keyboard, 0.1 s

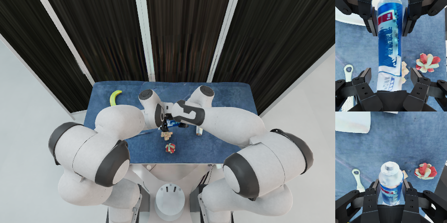R 73 969 473, -30 95 0, 0 0 -100, 37. L -6 994 470, 29 96 0, 0 0 -100, 70. Camera 1139, 0 87 49, 100 0 0

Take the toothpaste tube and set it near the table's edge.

R> s1 x37 L> a5 r7
